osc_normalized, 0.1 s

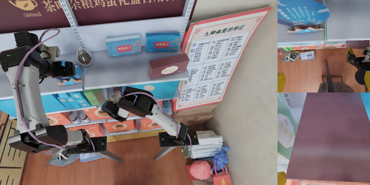R 301 93 178, 84 7 -54, 8 -100 -1, 94. L 274 298 556, 44 0 -90, 4 -100 2, 94. Camera -141 -37 1093, 47 -2 -88, -7 -100 -2

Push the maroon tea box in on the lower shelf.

[-0.023, 0.008, -0.064, 0.011, -0.035, 0.006, -0.99, 0.000, 0.000, 0.000, 0.000, 0.000, 0.000, -1.00]
